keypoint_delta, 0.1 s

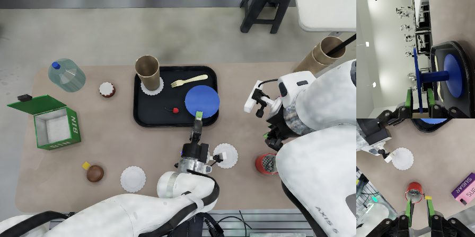R 252 599 115, -1 100 -1, 51 1 86, 28. L 69 792 214, 18 6 98, -5 100 -5, 26. Camera 875, -1 97 25, 100 1 0

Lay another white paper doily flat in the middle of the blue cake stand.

R500500500500500500500500500 L477483441489514497488523504
